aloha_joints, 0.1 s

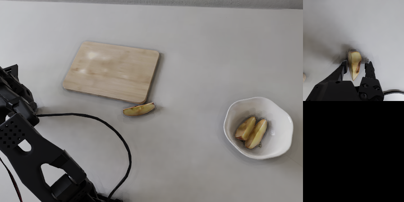R joints -62 50 -50 78 73, 141 265 13, 5 14 -99, -67 74 7, 33. Camera 27 -158 488, 40 25 -88, 30 -94 -13
[-1.074, 0.871, -0.869, 1.362, 1.282, 0.29]

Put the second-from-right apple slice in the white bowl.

[-1.073, 0.885, -0.873, 1.363, 1.282, 0.23]
